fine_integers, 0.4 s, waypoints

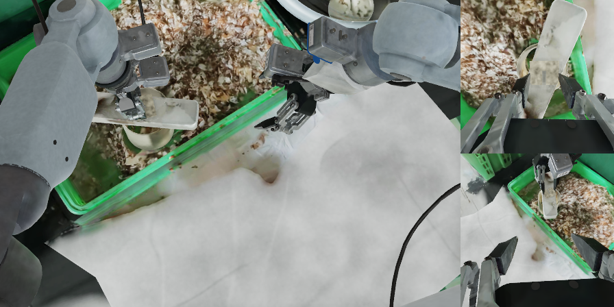R 453 -102 285, 24 53 -82, 91 -42 0, 81. L 574 73 128, -1 -14 -99, -100 9 0, 43. Camera 115 65 1218, 28 -10 -95, -33 -94 0
45298,-10196,28467,-22877,-14637,-7287,8136,57358,7288,12763,20473,-22362,1500,4314

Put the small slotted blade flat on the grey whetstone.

45219,-10145,28448,-22988,-14641,-7169,8152,57373,7177,12771,20286,-22515,1428,5610
